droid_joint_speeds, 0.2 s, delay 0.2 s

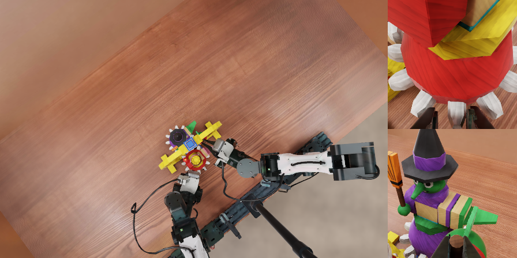R joints 56 76 22 37 33 9, 272 0 173, 89 37 -27, 39 -92 2, 8. L joints -16 61 7 9 27 24, 216 107 66, 50 -62 -61, -78 -63 0, 19. Camera 253 65 1273, 7 -6 -100, -61 -79 0

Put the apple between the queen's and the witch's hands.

[0.00, 0.00, 0.00, 0.01, 0.00, 0.00, 1.00, 0.01, 0.02, 0.00, 0.02, 0.01, 0.01, 0.79]
